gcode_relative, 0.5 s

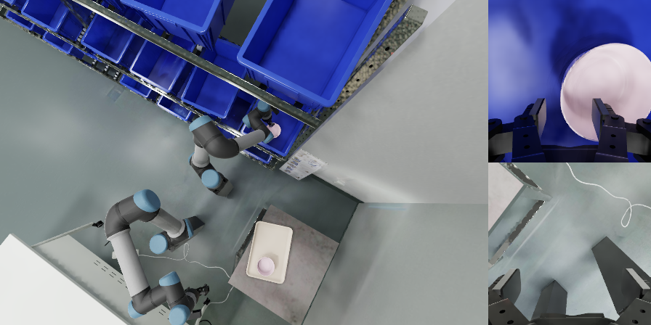R 335 -250 313, 4 0 -100, -67 -74 -3, 85. L 53 830 83, 18 12 -98, 96 -23 15, 41. Camera 256 268 1509, -11 15 -98, 79 61 0

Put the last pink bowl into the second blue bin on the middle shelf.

T2 G91 G1 X43.9 Y-65.8 Z84.5 A-0.5 B0.2 C-5.5 S40.3
